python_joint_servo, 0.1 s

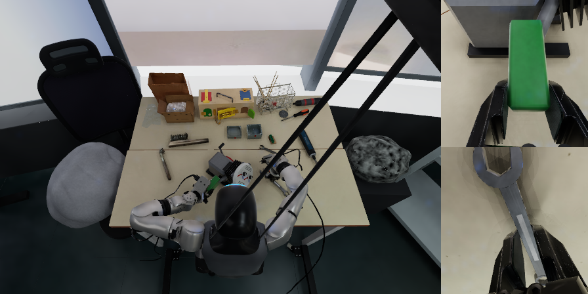R joints -88 -48 94 33 59 65 42, 309 -200 23, -4 0 -100, 67 -75 -3, 14. L joints 128 121 101 -41 -78 6 18, 237 103 77, 61 -48 -63, -62 -79 0, 30. Camera -153 33 1061, 53 2 -85, 3 -100 -1
right.servo_j([-1.542, -0.830, 1.636, 0.571, 1.032, 1.129, 0.729])
right.gripper.move(0.014)
left.servo_j([2.232, 2.106, 1.759, -0.720, -1.359, 0.113, 0.321])
left.gripper.move(0.030)

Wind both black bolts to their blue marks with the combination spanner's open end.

right.servo_j([-1.548, -0.773, 1.678, 0.689, 0.992, 1.126, 0.790])
right.gripper.move(0.000)
left.gripper.move(0.000)
